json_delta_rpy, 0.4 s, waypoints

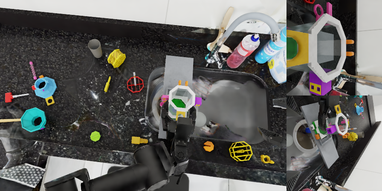R 360 -310 211, 41 71 -57, 87 -49 1, 102. L 406 -63 75, 90 -1 -43, -1 -100 0, 78. Camera 160 48 884, 31 4 -95, 12 -99 0

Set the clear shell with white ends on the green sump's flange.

{"right": {"position": {"x": 0.2, "y": 0.0, "z": 0.6}, "rotation": {"roll": -0.4, "pitch": 0.2, "yaw": 0.2}, "grip": 1.00}, "left": {"position": {"x": 0.0, "y": 0.0, "z": -6.0}, "rotation": {"roll": 0.0, "pitch": 0.0, "yaw": -0.1}, "grip": 0.60}}
